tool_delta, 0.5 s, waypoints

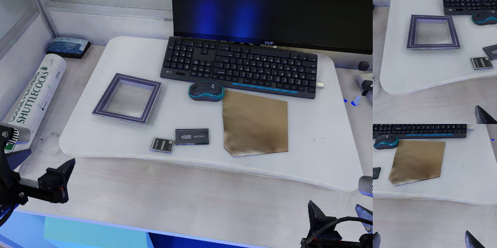R 220 399 144, -4 51 86, 99 14 -3, 72. L -238 414 237, 26 47 84, 96 -7 -26, 88. Camera 559, 0 80 60, 100 0 0

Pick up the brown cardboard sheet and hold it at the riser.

R558468533498481497491 L532566530497487496500
